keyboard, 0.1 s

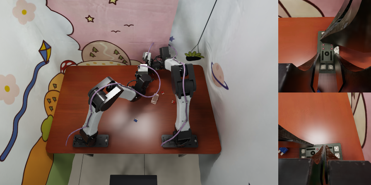R 10 924 632, -89 43 13, 16 2 99, 0. L 10 936 598, 8 34 94, 100 -5 -7, 28. Camera 970, -2 89 46, 100 2 0

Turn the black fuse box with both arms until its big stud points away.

R> r7 w1 i1 L> x12
